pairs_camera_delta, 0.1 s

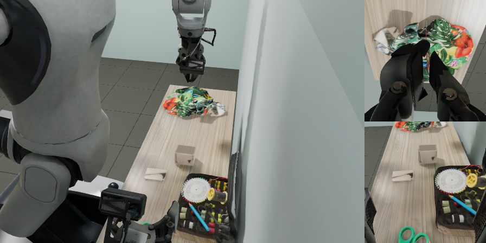R -59 160 564, 23 -56 79, 97 14 -18, 99. L 25 -140 915, 0 79 61, -99 -6 9, 0. Camera 646, 0 -79 -61

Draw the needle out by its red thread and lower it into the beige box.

R: position x=+0 y=+0 z=+0 grip=+1 | L: rotation rx=+0.1 ry=+0.0 rz=+0.0
